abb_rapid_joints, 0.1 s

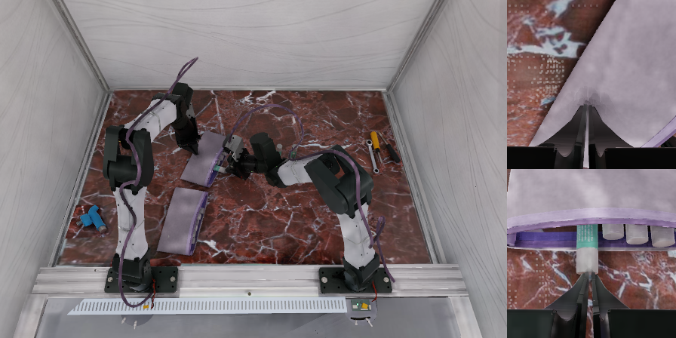R joints 38 120 62 28 -27 -15, 359 73 29, 32 84 -44, 94 -35 0, 3. L joints -12 128 102 -53 6 -23, 432 190 35, 17 -15 -97, 18 -97 18, 0. Camera -174 -3 941, 50 -1 -86, 0 -100 1
T_ROB_R: MoveAbsJ [38.1,119.8,61.7,28.3,-27.1,-14.6], vmax, fine, tool0;
T_ROB_R: g_MoveTo 2.5;
T_ROB_L: MoveAbsJ [-11.9,127.8,102.5,-53.0,6.4,-22.8], vmax, fine, tool0;
T_ROB_L: g_MoveTo 0.0;

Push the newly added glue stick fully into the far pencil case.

T_ROB_R: MoveAbsJ [39.8,123.6,68.4,24.8,-24.0,-12.7], vmax, fine, tool0;
T_ROB_R: g_MoveTo 1.4;
T_ROB_L: MoveAbsJ [-11.8,128.7,102.6,-53.0,6.5,-23.1], vmax, fine, tool0;
